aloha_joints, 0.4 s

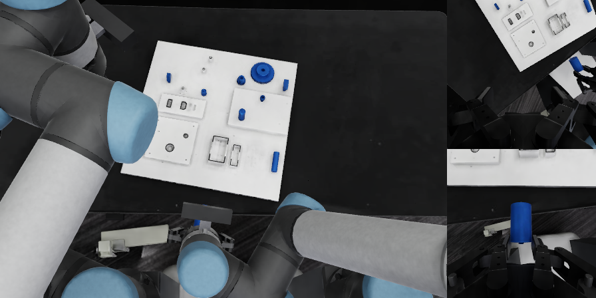R joints -123 -89 148 -163 -105 65, 141 88 62, 35 4 -94, -15 -98 -10, 31. L joints -204 -117 116 -89 -90 18, 328 248 326, 1 -1 -100, -68 -74 0, 85. Camera -11 56 971, 36 -2 -93, -3 -100 1
[-3.568, -2.046, 2.016, -1.552, -1.575, 0.318, 1.00, -2.155, -1.550, 2.590, -2.847, -1.841, 1.128, 0.36]

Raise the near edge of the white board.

[-3.574, -2.031, 2.018, -1.563, -1.579, 0.302, 1.00, -2.143, -1.541, 2.588, -2.848, -1.846, 1.140, 0.00]
